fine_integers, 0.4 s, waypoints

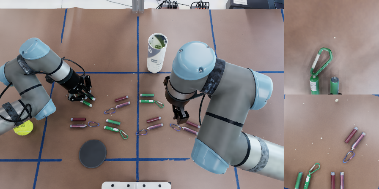R 373 -131 181, 0 -1 -100, -97 -24 0, 87. L 471 205 22, -20 -37 -91, 88 -48 0, 11. Camera 186 -20 795, 35 -1 -94, -2 -100 1
37295,-13093,18117,24714,-19282,87,8680,47100,20545,2188,24673,14602,-5442,1115

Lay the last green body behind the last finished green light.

37329,-13026,18156,24739,-19285,75,8760,46956,20353,1622,24681,14611,-5474,2558
